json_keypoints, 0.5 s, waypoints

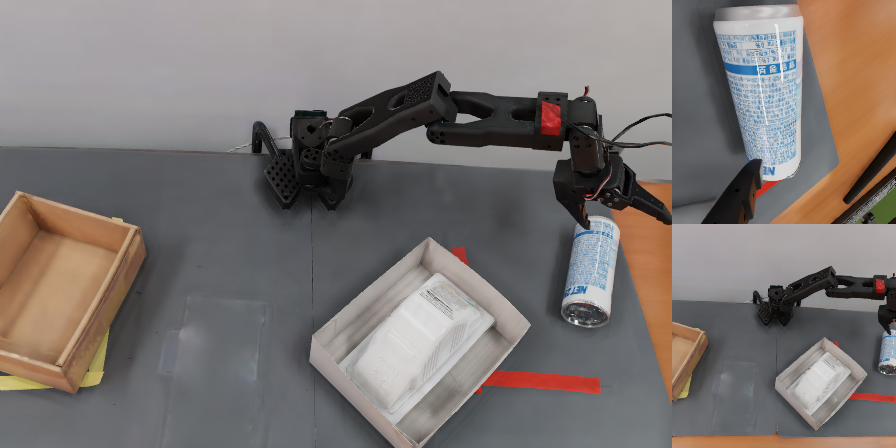R 95 324 105, 15 44 -89, 36 81 46, 75. Camera 492 -42 686, -55 9 -83, 3 100 9
{"arm": {"points": [76.7, 271.2, 211.3, 77.7, 285.6, 83.1, 111.4, 362.6, 127.0]}}

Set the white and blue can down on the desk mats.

{"arm": {"points": [98.0, 272.4, 163.5, 98.3, 271.0, 34.5, 130.8, 353.4, 68.6]}}
